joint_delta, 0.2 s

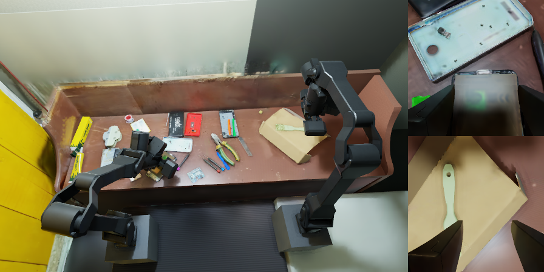R joints -3 102 92 -83 10 99, 312 -355 159, -6 -17 -98, -98 20 2, 41. L joints -16 81 27 0 16 19, 284 181 26, 47 -42 -78, -65 -76 2, 48. Camera -138 41 854, 52 -2 -85, -7 -100 -2

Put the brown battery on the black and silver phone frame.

R500500500500500500499 L499500501499498500512
